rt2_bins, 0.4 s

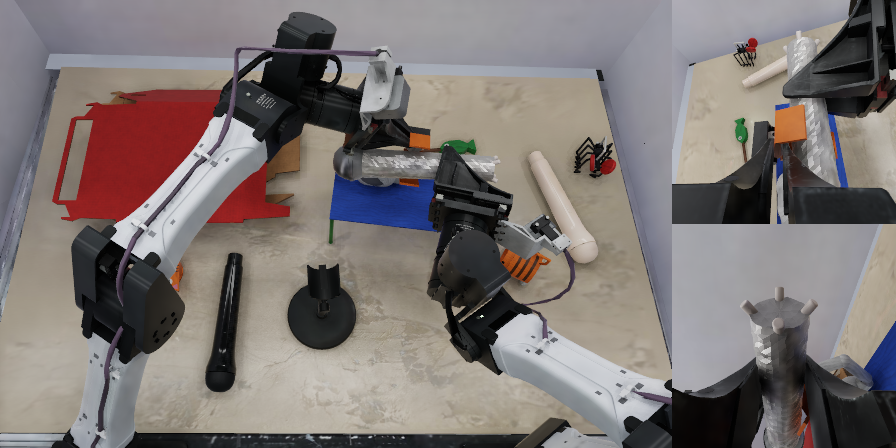R 390 -172 240, 96 -29 0, -4 -14 -99, 36. L 419 -108 260, -9 -97 -25, -97 14 -22, 5. Camera 13 10 862, 41 -3 -91, 0 -100 3

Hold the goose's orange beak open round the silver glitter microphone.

0 128 128 120 131 131 127 196 128 128 128 128 128 128 255
